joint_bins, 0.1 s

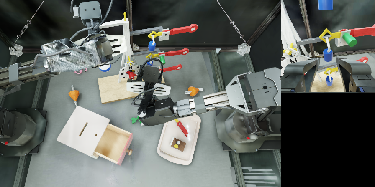R joints 2 17 11 108 -90 -57, 186 -77 199, 96 -9 -27, -11 -99 -4, 33. L joints 6 13 -30 44 106 -84, 180 87 336, 66 14 -74, -21 98 0, 20. Camera -196 -27 821, 42 -2 -91, -2 -100 1

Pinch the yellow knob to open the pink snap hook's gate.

129 129 129 126 129 129 146 128 128 127 128 128 128 39
